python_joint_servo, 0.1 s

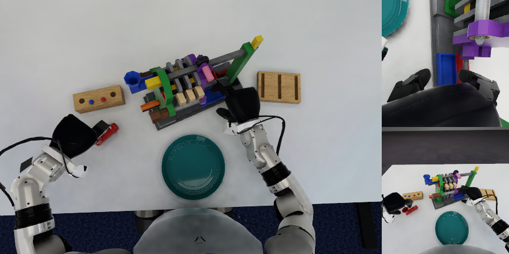R joints -17 -31 34 4 -33 12 -14, 359 -71 53, 34 54 -77, 78 29 55, 47, tips -14 53 126, -16 109 124, -48 41 56. L joints 6 54 9 6 55 -49 -2, 258 267 63, 17 7 -98, 63 -77 6, 43, tips 11 51 125, 12 102 132, 47 35 55. Camera 155 15 692, 20 -1 -98, -3 -100 1
right.servo_j([-0.298, -0.543, 0.602, 0.073, -0.581, 0.215, -0.246])
right.gripper.move(0.047)
right.move_thumb(-0.014, 0.053, 0.126)
right.move_index(-0.016, 0.109, 0.124)
right.move_middle(-0.048, 0.041, 0.056)
left.servo_j([0.099, 0.938, 0.161, 0.103, 0.961, -0.849, -0.035])
left.gripper.move(0.043)
left.move_thumb(0.011, 0.051, 0.125)
left.move_index(0.012, 0.102, 0.132)
left.move_middle(0.047, 0.035, 0.055)

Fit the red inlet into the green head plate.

right.gripper.move(0.051)
left.servo_j([0.084, 0.920, 0.137, 0.143, 1.022, -0.859, 0.023])
left.gripper.move(0.049)
